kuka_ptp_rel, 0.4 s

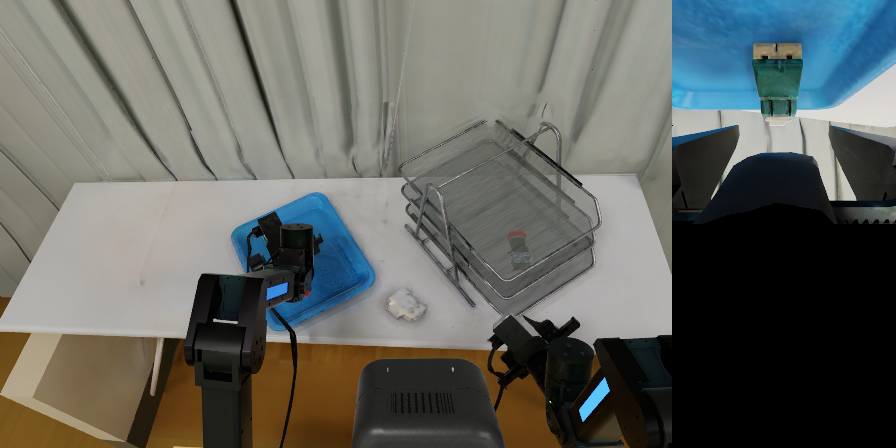R joints 5 114 24 64 -7 -41, 395 -187 76, 85 21 -48, -48 71 -52, 35. L joints -5 132 79 13 -30 -24, 562 308 83, 67 47 -58, -56 83 2, 74. Camera -6 1 956, 58 17 -80, 10 -99 -14

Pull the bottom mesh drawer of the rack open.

R: PTP_REL {A1 -0.20, A2 0.91, A3 0.17, A4 0.44, A5 -0.24, A6 -0.41}
R: GRIP(36.0)
L: PTP_REL {A1 0.05, A2 -0.03, A3 -0.01, A4 -0.02, A5 0.04, A6 0.03}
L: GRIP(74.5)
